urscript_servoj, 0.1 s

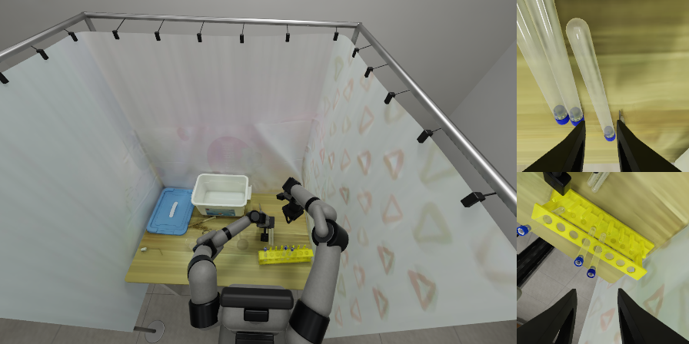R joints -110 21 -111 -68 87 68 -49, 398 -154 296, -24 5 -97, 60 -78 -19, 33. L joints -34 12 -53 -81 -84 -38 -64, 491 -37 51, 33 -3 -94, 4 100 -1, 25. Camera -88 6 1235, 64 1 -77, 5 -100 2
servoj([-1.9189, 0.3588, -1.9295, -1.1908, 1.5123, 1.1845, -0.8530]) # right
rq_move(161) # right
servoj([-0.5989, 0.2072, -0.9210, -1.4192, -1.4687, -0.6553, -1.1228]) # left
rq_move(183) # left

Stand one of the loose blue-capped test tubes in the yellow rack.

rq_move(159) # right
servoj([-0.5931, 0.1210, -0.8653, -1.2990, -1.4054, -0.6477, -1.2002]) # left
rq_move(179) # left
